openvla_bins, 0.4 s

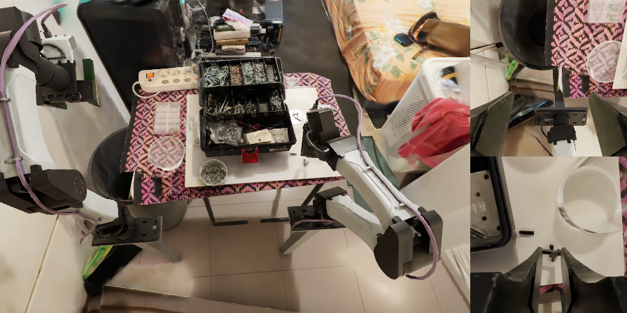R 244 -27 882, 5 -21 98, 100 7 -4, 21. L -402 -140 692, -2 0 100, 100 -6 2, 87. Camera 836, -1 -46 -89

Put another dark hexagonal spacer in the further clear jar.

128 128 127 128 128 128 0 128 128 128 128 128 128 255
